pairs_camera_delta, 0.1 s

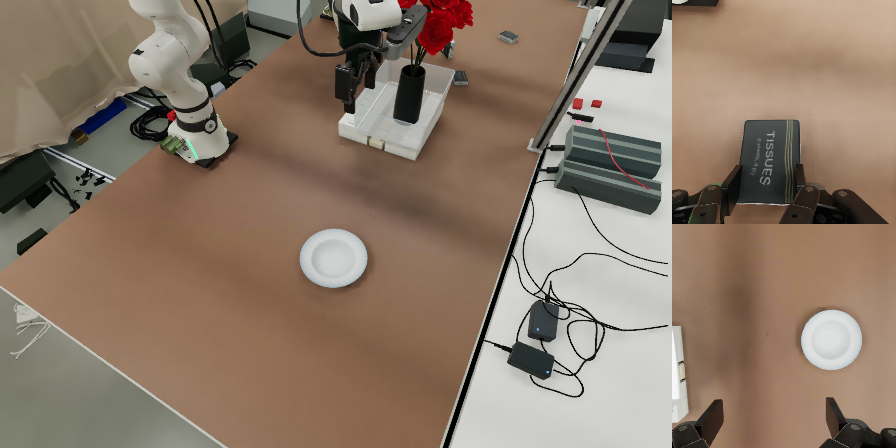R 48 -247 723, 5 60 80, -48 72 -50, 88. L 102 -722 1542, 21 5 98, 94 28 -22, 48. Camera 872, -2 -58 -81

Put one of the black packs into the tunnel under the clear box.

L: position x=-2 y=-18 z=-19 rotation rx=+0.7 ry=+0.5 rz=+0.2 grip=+1
